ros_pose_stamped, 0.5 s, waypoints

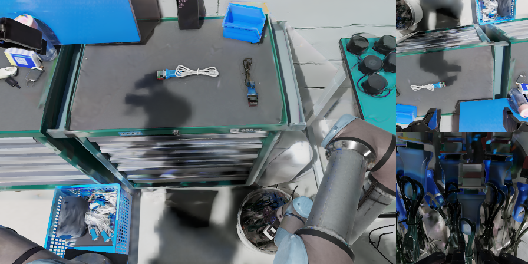R 255 -223 -533, -11 29 -95, -93 -38 -1, 15. L 374 353 417, 48 -2 -88, 3 100 -1, 88. Camera 77 13 751, 43 7 -90, 9 -100 -4
right_pose: {position: {x: 0.2551, y: -0.2225, z: -0.5326}, orientation: {x: -0.820, y: 0.550, z: 0.129, w: 0.090}}
right_gripper: {position: 0.0145}
left_pose: {position: {x: 0.3738, y: 0.3529, z: 0.4166}, orientation: {x: 0.015, y: 0.968, z: -0.009, w: 0.249}}
left_gripper: {position: 0.0876}

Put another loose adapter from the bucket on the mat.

right_pose: {position: {x: 0.2546, y: -0.2222, z: -0.5131}, orientation: {x: -0.818, y: 0.554, z: 0.130, w: 0.086}}
right_gripper: {position: 0.0000}
left_pose: {position: {x: 0.3738, y: 0.3529, z: 0.4167}, orientation: {x: 0.015, y: 0.968, z: -0.009, w: 0.249}}
